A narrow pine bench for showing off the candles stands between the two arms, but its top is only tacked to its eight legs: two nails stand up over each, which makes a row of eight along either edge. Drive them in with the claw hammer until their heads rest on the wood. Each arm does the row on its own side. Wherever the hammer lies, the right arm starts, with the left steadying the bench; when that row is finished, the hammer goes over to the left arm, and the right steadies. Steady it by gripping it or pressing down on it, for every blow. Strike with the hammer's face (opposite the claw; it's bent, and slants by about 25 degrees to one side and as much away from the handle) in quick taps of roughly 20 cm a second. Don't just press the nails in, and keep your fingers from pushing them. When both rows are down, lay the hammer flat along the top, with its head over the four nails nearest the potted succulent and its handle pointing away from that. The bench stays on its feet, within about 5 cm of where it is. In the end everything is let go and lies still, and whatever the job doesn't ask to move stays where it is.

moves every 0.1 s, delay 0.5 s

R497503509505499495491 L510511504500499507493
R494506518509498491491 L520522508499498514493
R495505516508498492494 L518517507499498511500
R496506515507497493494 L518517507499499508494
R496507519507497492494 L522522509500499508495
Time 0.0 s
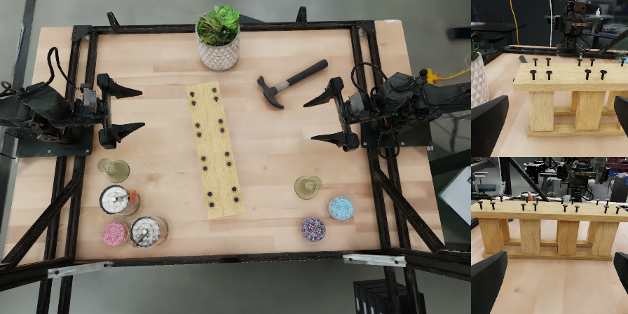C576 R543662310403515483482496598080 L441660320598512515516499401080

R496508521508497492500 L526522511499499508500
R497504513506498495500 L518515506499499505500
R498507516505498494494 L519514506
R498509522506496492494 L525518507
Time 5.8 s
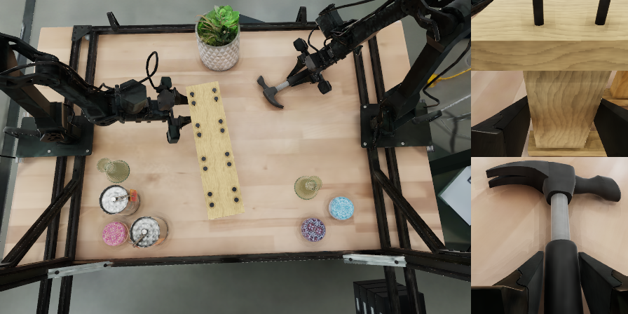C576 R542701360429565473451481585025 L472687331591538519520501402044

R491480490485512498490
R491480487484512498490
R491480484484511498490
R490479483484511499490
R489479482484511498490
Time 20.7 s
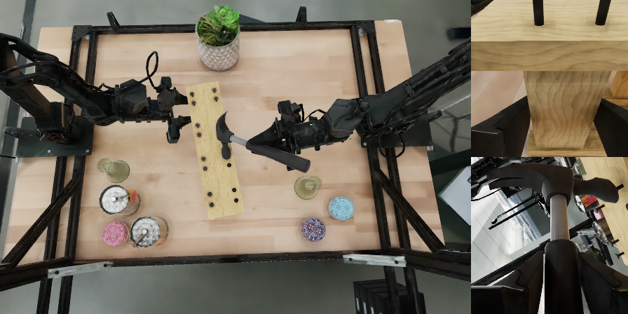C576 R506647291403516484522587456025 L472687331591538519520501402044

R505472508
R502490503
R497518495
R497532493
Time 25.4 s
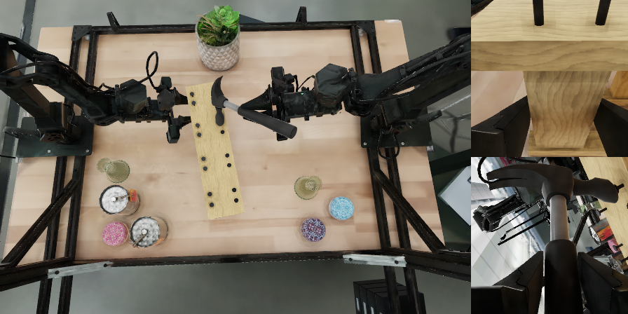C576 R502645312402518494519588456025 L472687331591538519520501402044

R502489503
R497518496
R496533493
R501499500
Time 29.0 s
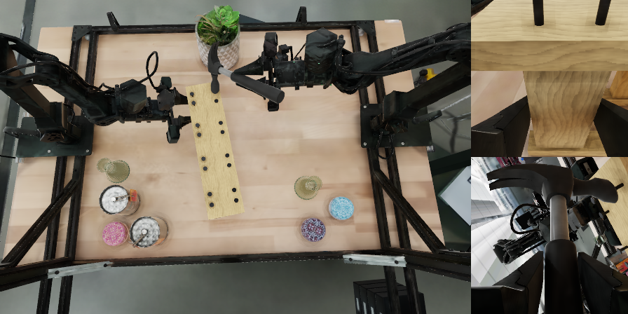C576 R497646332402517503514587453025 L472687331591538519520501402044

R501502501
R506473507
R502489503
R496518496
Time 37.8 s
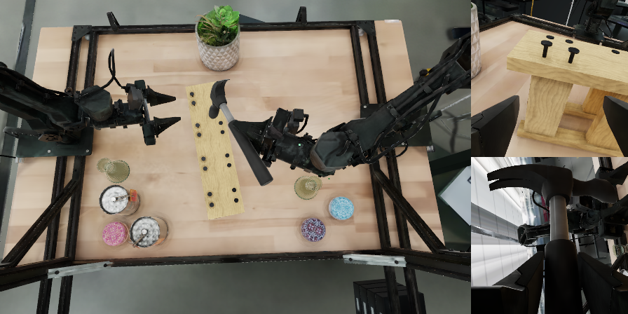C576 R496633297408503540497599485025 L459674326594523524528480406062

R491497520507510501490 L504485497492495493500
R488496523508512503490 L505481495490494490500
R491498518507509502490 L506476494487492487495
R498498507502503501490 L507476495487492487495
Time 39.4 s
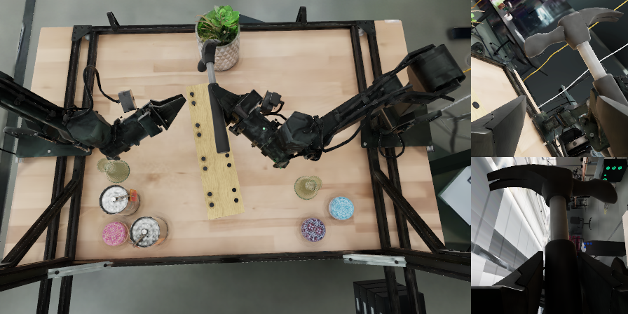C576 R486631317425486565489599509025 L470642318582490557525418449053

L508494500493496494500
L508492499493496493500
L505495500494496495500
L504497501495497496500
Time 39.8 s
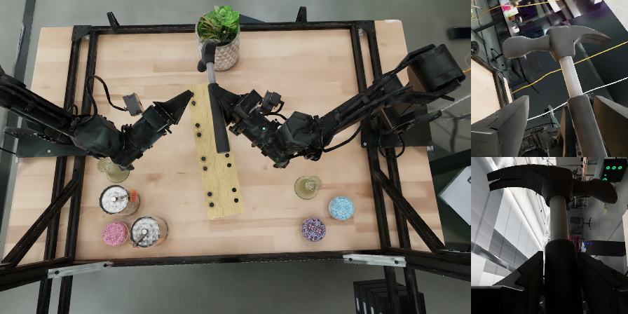C576 R486631317425486565489599509025 L474635317573487567515407466048

L504498501495497496500
L504498501495498496500
L504498502496497496500
L504498502496497496500
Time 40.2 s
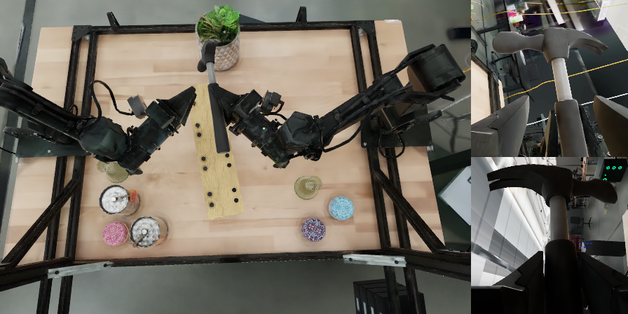C576 R486631317425486565489599509025 L477633317568487572509404475048

L504498501496498496500
L503499500497499498500
hold
hold
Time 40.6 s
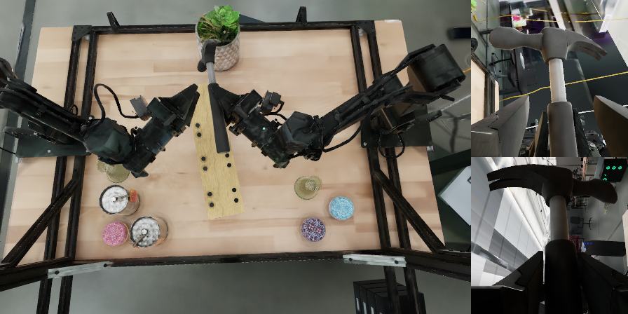C576 R486631317425486565489599509025 L479631317564488576504402481048

hold
hold
hold
hold
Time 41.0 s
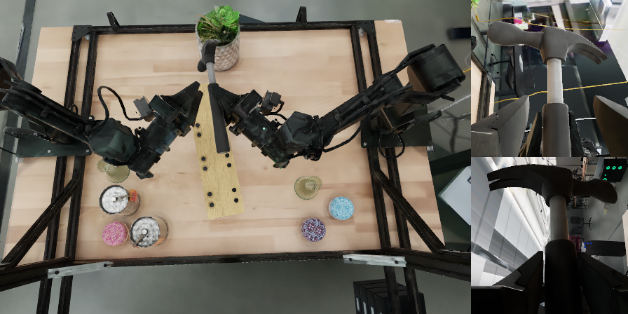C576 R486631317425486565489599509025 L480631318562489578500401485048

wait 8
L503500509499502498500
L506501517499503497500
L508500519498503496500
L505500513499503497500
L505499509499502499494
L506499507500501500494
L506498506
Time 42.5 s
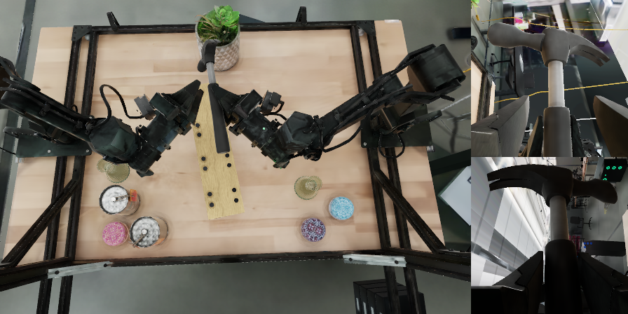C576 R486631317425486565489599509025 L481631320563489577499401486048

L505499505
L504500504
L504500504
L504499503
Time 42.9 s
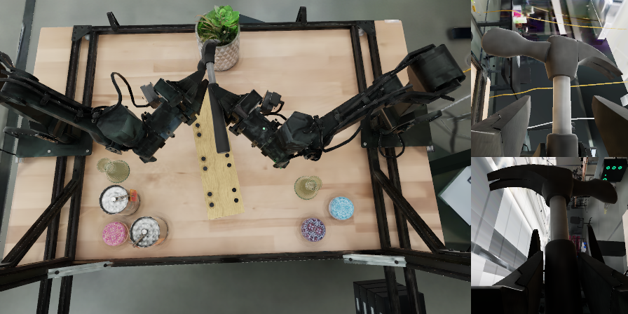C576 R486631317425486565489599509025 L483631325565488575495401488044

L503499504
L503499503
L502500502500500500460
L501500501500500500460
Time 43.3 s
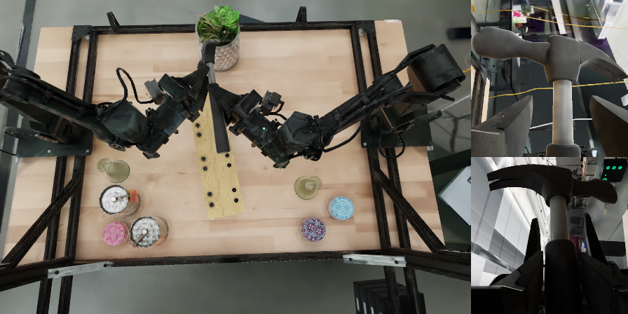C576 R486631317425486565489599509025 L485631327565488575496401488043

L500501500500500500471
L500501500500500500486
L500501501500500500486
L500500500500500500486
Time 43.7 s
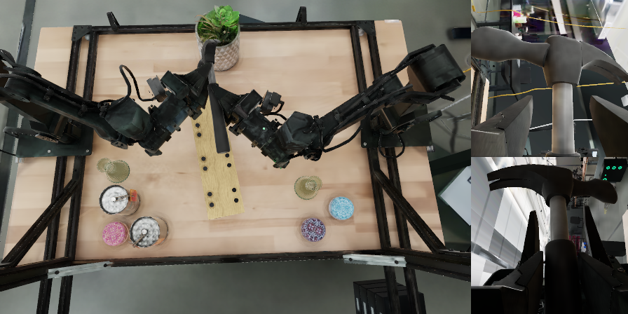C576 R486631317425486565489599509025 L486630328565488575496401488036

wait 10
R500500500500500500522
R500500499500500500522
R500500499500500500519
R500502500
R500503501 L501498500
R500502500
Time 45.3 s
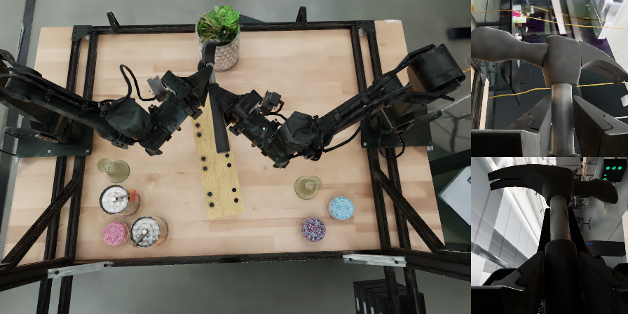C576 R486631317425486565489599509026 L486630329565488575496401488015

hold
hold
hold
R511503490500500500512
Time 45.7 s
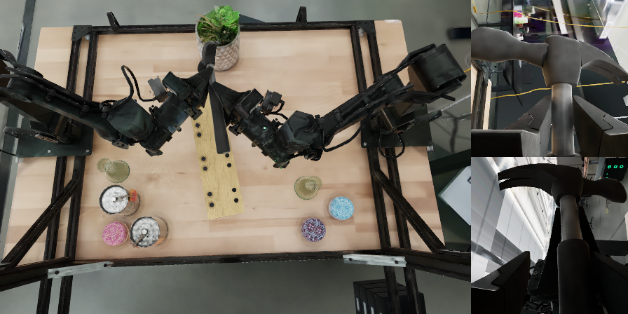C576 R486630317425485565488599509045 L486631329565488575497401488015

R522505480500500500512
R523505480500500500507
R516506487505497497500
R512507492511495494500
R509510496514493492500 L500502486497506502490
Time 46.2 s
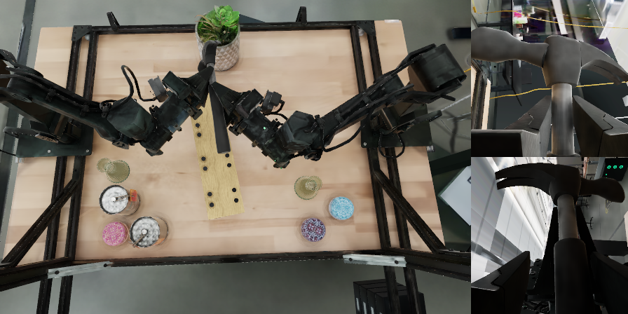C576 R486630316425486565488599509047 L486631329565488575496401488015

R506512499515492491500 L500504472495513504490
R505514501515491490505 L500506463494516506490
R505514501515491491505 L500506463494516506490
R503509500509494495500 L500502477496510504490
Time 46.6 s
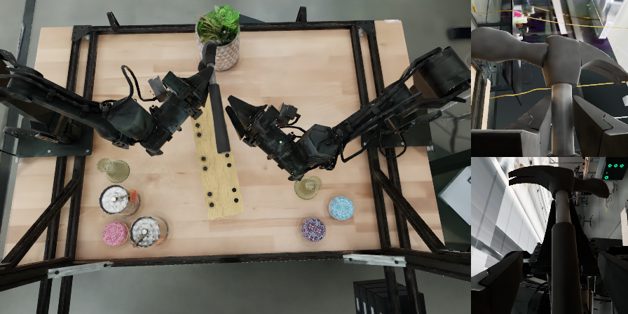C576 R494632310423485562491599513056 L486631329565488575496401488015

R502510502509495495500 L499501476495510503490
R503513502512494493500 L499503469495512504490
R502511501510495494500 L499502475496510503490
R502512500510494494500 L500502474496510503490
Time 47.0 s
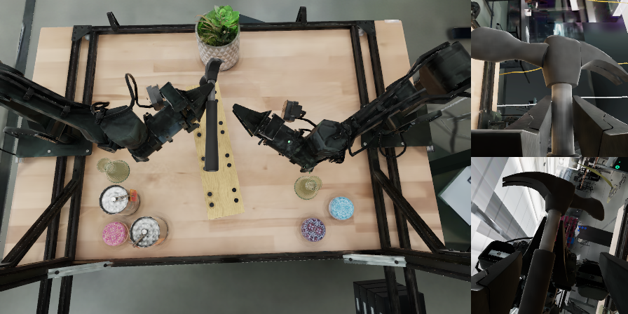C576 R497637309415483549500595532059 L487633318577497564501400494015

R502514501511493493500 L500502470495512504490
R502512502509495494500 L500502474495510504490
R502511502510495495500 L500502474495510504490
R502515502512493493500 L499502469495512504490
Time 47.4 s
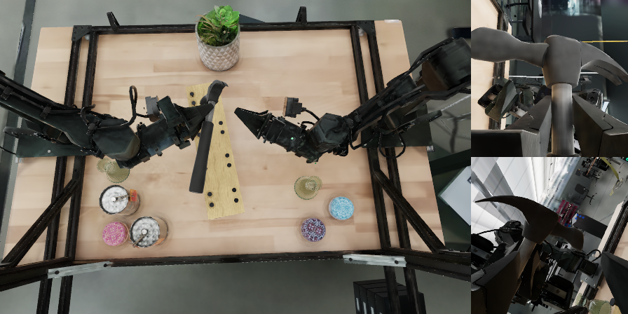C576 R498642310409484539505588547060 L487634306586506551506400501015

R501513501509494494500 L499502475496510503490
R501513501510494494500 L499502474496510504490
R502516502512494493500 L499502470495512505490
R502513501510495495500 L499501475495510504490
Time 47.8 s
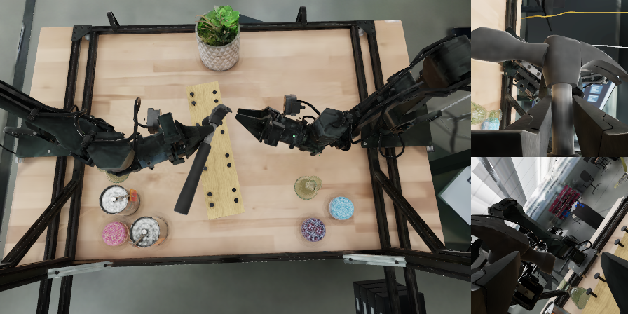C576 R499647310405487530507581558060 L487636296592514538513401506015

R501514501510494494500 L500501474495510504490
R501518502512493493500 L500502470495512505490
R501513501509494495500 L499501476496509503490
R500514500510494494505 L499502475495510504490
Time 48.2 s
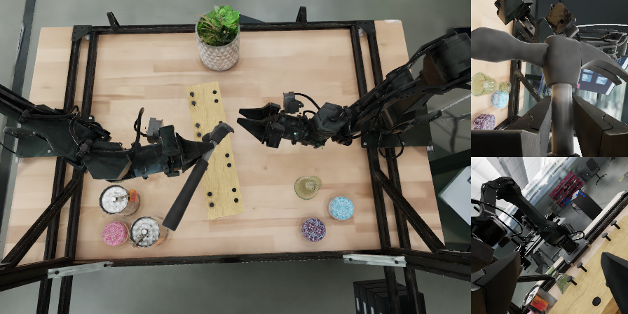C576 R500652311402492520508572569060 L487637285595521523519402510015

R500518502513493492505 L499503470494512505490
R500523502516491491500 L499503466493516506490
R500523501516491491500 L498502468493517506490
R499523501515491491500 L499501483496510504490
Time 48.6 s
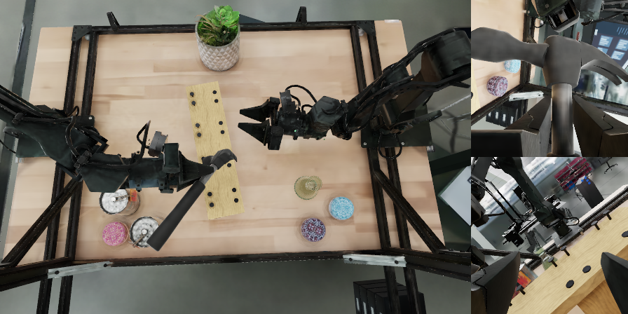C576 R500658311400498510507559580060 L486638273596528505527405513015

R498524500515491491500 L500499494499503501490
R497523501515491491500
R496523501516491492500
R494523500516491491500
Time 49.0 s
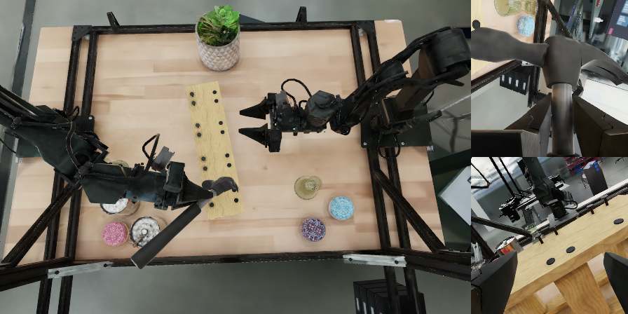C576 R500666312400507500503544590065 L486639261593535485537408516015

R493523499515490491500
R488520498513491492500
R484518498512493493500
R488510498507496496500
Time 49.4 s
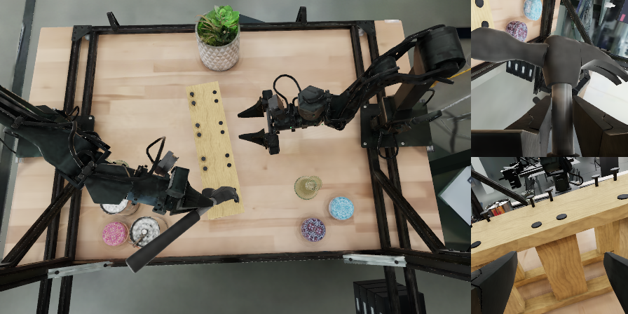C576 R500675312403520490495524597065 L486640258591537479540410516015

R489506499503499498500
R488505498
R487504498
R490504499
